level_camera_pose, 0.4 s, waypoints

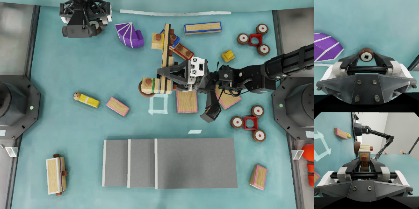R 23 532 200, -100 -3 8, 3 -100 -2, 29. L -209 654 416, 0 100 0, -100 0 -4, 51. Camera 668, 1 98 21, 100 -1 0
R506633300400497508503400498029 L448663354500600500400500496051

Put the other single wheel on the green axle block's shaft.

R507635300400499508501400501000 L451649349495600496401495489010
